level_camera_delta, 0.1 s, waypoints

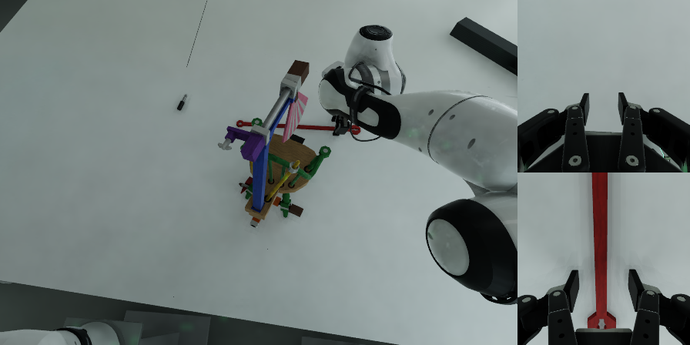R 258 743 544, 0 100 0, 6 0 100, 53. L -578 446 355, 0 100 0, 100 0 -9, 39. Camera 756, 1 89 45, 100 -1 0

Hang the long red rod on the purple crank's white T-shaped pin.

R501499498500500500501 L500500499500500500499
